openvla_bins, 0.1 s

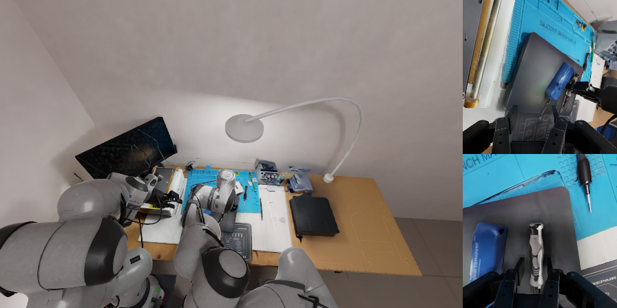R -36 309 1107, -4 64 77, 93 31 -21, 36. L -277 253 1007, 58 43 69, 79 -50 -35, 54. Camera 1086, 3 -65 -76

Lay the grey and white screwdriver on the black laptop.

129 122 122 128 128 128 103 128 128 128 128 128 128 157
